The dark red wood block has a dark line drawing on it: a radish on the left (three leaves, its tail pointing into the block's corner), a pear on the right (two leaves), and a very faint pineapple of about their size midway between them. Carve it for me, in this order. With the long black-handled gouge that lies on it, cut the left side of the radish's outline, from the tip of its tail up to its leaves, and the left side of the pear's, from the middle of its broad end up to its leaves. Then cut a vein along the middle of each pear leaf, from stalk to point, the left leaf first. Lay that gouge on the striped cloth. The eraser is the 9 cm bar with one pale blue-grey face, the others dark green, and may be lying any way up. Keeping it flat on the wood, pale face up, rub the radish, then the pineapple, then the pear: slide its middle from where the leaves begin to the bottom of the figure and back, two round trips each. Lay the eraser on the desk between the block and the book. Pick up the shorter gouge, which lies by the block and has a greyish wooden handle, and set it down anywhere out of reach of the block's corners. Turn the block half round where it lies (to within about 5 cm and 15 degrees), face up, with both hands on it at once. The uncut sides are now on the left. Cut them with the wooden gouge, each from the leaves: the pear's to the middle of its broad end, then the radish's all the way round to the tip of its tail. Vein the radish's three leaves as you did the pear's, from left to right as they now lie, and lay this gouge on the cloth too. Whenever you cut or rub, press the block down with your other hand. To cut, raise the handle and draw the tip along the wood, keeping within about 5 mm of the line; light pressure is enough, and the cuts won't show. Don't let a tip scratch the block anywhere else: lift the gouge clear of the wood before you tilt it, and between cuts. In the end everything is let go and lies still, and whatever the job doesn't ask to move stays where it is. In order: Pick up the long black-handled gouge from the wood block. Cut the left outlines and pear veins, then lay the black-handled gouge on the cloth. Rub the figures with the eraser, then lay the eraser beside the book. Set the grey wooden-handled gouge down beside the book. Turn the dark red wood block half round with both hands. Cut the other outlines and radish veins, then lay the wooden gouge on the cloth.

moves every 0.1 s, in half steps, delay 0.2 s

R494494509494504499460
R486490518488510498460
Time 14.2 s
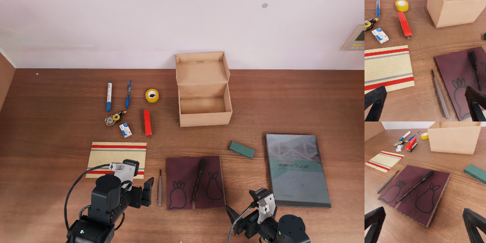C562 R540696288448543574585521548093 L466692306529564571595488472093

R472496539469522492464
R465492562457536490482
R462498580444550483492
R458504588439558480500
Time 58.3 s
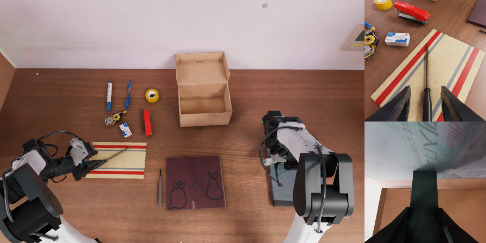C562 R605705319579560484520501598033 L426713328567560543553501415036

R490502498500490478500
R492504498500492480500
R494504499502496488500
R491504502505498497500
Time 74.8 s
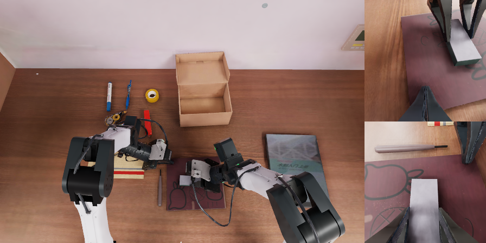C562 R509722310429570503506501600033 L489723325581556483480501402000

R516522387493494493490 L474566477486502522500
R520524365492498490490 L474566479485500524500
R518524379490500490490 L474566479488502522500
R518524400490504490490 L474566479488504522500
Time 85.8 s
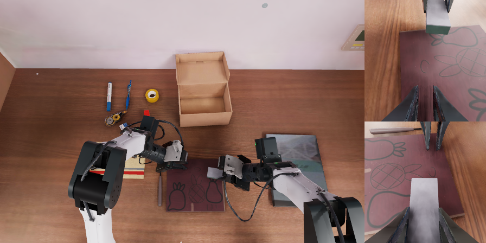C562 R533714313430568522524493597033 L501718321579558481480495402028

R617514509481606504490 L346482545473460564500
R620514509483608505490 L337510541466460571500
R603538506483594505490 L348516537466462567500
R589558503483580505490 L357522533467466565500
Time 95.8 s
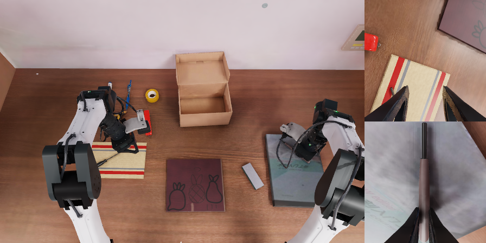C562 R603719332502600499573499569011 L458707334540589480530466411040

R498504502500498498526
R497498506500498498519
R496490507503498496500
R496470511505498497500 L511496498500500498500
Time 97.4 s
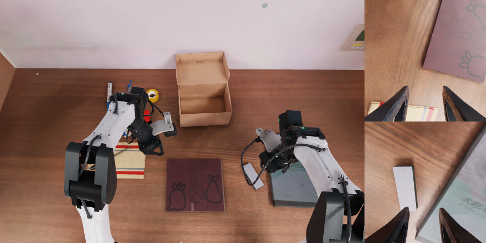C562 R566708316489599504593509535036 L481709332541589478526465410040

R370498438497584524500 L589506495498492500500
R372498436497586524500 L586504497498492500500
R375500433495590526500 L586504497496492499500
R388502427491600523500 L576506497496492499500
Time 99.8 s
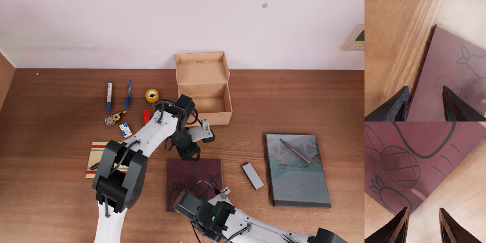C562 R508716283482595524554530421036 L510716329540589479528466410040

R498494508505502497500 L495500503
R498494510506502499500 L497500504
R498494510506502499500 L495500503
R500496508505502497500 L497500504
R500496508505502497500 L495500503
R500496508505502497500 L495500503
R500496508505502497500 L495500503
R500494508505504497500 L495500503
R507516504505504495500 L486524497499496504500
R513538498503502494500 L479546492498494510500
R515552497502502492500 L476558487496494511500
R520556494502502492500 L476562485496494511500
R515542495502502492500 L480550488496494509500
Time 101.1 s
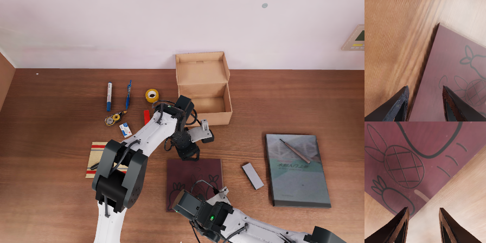C562 R507716284482595526553532421036 L510717330541589480529467410040

R515532495501502494500 L482540488496494509500
R507518505501502496500 L489520484500496508500
R502510513498500500500 L494506478502498509500
R502506519 L494504470500500508500
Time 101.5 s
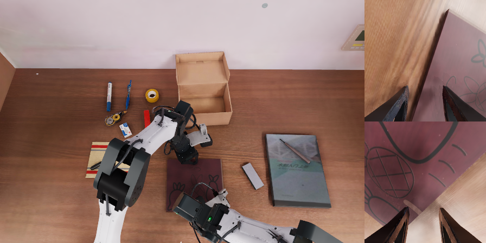C562 R508723284483595525553530421036 L508724329539590480530467411040

R501504525500500498500 L491504464500498510500
R504502529505500497500 L492506458496498509500
R504500533507502497500 L495508454494500509500
R511500527509502496500 L493510462493498507500
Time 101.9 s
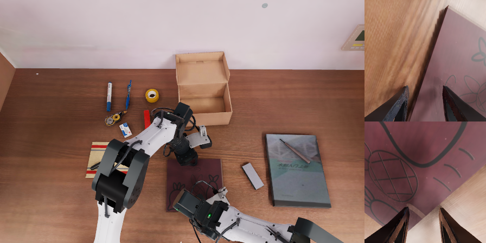C562 R507723286483595524553530420036 L508724327539590481530468410040

R519500520511502494500 L490512467491498504500
R527502520509504494500 L481510472493494507500
R535502519510504492500 L472510474494492509500
R542500523511506494500 L467506471493486507500
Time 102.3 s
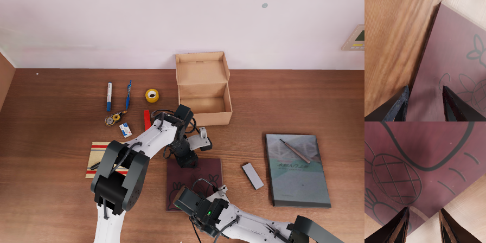C562 R507723287483595525553530420036 L508724326539590480530468410040

R550498526513506494500 L463504468493484505500
R557494534513506496500 L456500465491474502500
R558492538513502496500 L455498461491468502500
R557492542511490498500 L454498452489456504500
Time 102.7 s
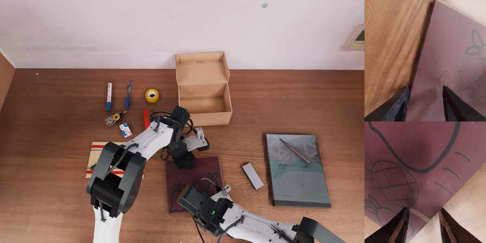C562 R511723288483595525551530420037 L505724325540590483534468411040

R551490541510476500500 L455498446486448507500
R535486548510456500500 L460498443482440509500
R518482554513440498500 L465496442480434506500
R508484553515424499500 L478496435481430504500
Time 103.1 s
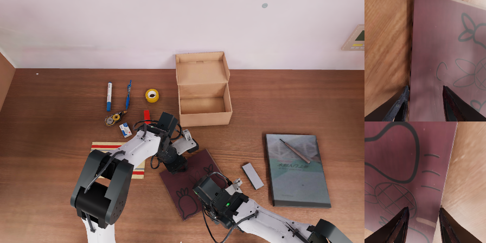C562 R520723293483595525553531421037 L498724322542590491552468421040

R504484550515414497500 L488496428481428504500
R498484551516408499500 L492496429479422502500
R492484553518404502500 L495496432478420500500
R483486554520400504500 L499494435478416498500
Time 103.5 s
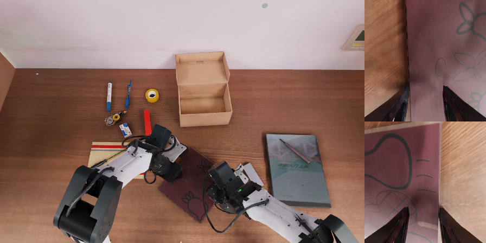C562 R526723299479595521575530441037 L493724315540591501576467444040

R478486551519398508500 L504494440480414496500
R470488547518398510500 L509494443481412494500
R467490544518400512500 L510492447481410492500
R461490541518400514500 L514490452483408491500
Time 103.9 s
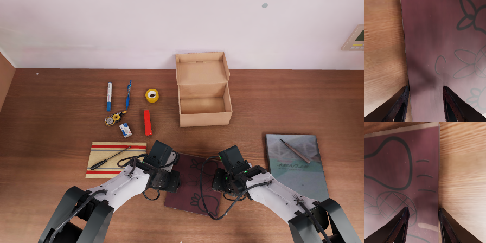C562 R529723307473595515593530479037 L492724307536593510592466480040

R458492539517402518500 L516490458485406491500
R452494535515404519500 L521488465490406490500
R449496531515406519500 L521488474492404488500
R439498521512406521500 L530484483494406487500
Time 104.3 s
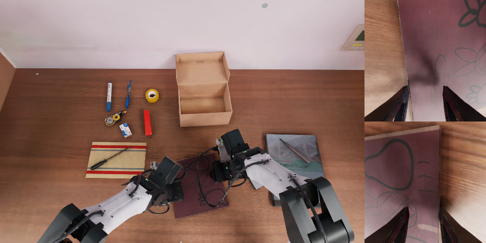C562 R528723315468594506593530522037 L494724299532594516592466521040

R428500512512406523500 L536482493496408487500
R425502508509412524500 L541482498502420488500
R424504503507418526500 L547480501506428491500
R425506498504428523500 L550482506511444494500
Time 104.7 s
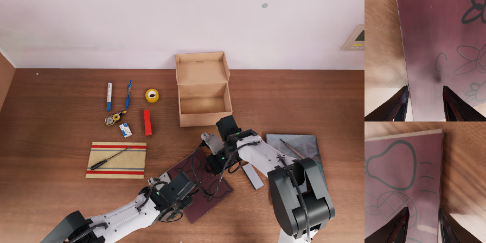C562 R523723322464593497574531560037 L499724293526594521576466556041

R424508491500434520500 L553480510513458494500
R424510483497444518500 L552482516515470497500
R427512477493452513500 L551482522516480499500
R434512471489464512500 L546482527516486499500
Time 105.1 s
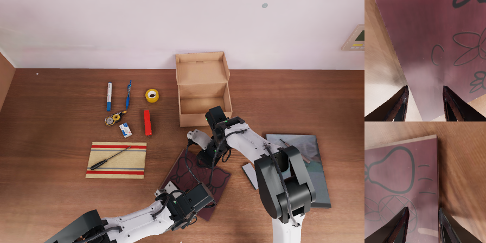C562 R515723327462592489549530582037 L507724289522594525562467571041

R441514466490472510500 L539482532518488500500
R456514463488482508500 L526482532518490500500
R465514462485488505500 L518482532518490500500
R487514475487496504500 L500488522514492501500
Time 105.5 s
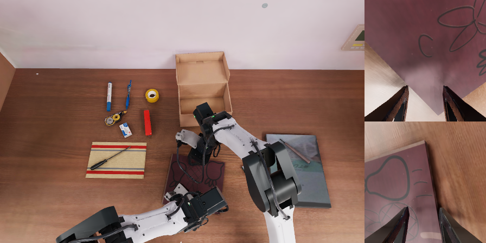C562 R508723328463592485535529589037 L514724288521594525561467572041

R503512486491500502500 L487492514512494502500
R504510499495500503500 L487492502508496502500
R504508511497500504500 L490492490506496501500
R501498515 L502466490509496498500
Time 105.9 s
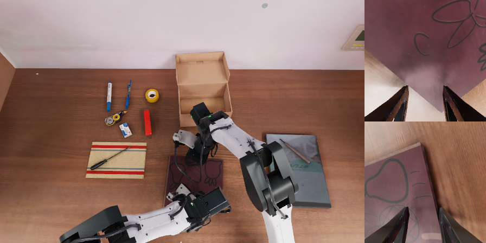C562 R506723328464592484533529590037 L516724288521594526561467572041

R501486516 L512440492511494494500
R514440523503500505500 L469420492509496494460
R525396529509498508500 L426412494507496495460
R564398519510502510500 L411426499511526496485
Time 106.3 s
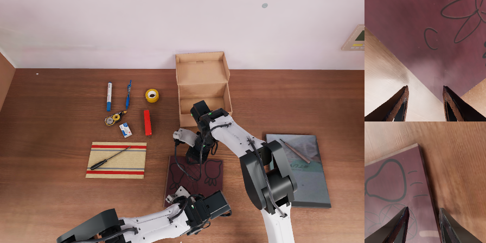C562 R507722329464592482533530589037 L514721285519595524562469572028

R595406506511504514500 L414456503515556499500
R622432502522510521500 L440484503520588504500
R631464497530514526500 L460494498523606507500
R631484497535518529500 L471502494525616507500
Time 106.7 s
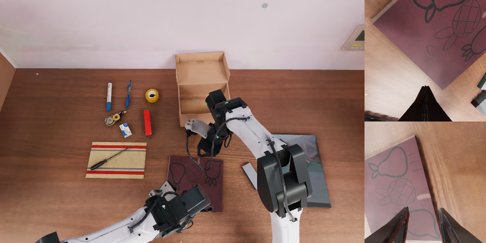C562 R516711332463592485535529589037 L504709286526593526565463567000

R625486494535518531500 L473502491526620505500
R622484491536518534500 L476502489532622502500
R620482493538518534500 L478500488536622501500
R617480495540518534500 L480498490545620499500
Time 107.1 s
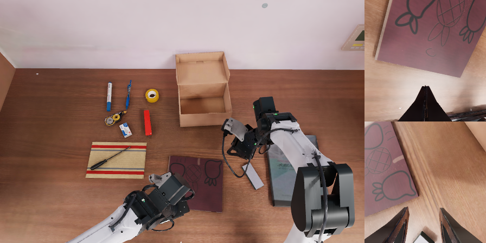C562 R544709333452587510547517586037 L498708287536591518590461518000

R615478496542516535500 L483496495552616496500
R611488495540516536500 L481498494559612491500
R611498495539516538500 L483496495564610488500
R615488506544516537500 L483494493566608486500
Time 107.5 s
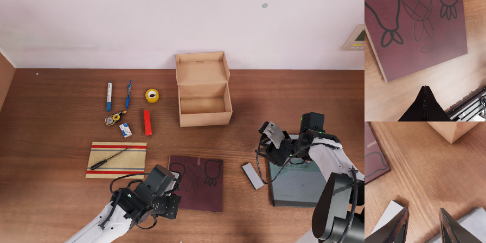C562 R569709334445576535560508579037 L494707287546588512584461462000

R620480513548516536500 L487490495571608483500
R601476516549512532500 L491482502571604481500
R584472519548510526500 L495474505569600481500
R536492505533502521500 L500478502556582483500
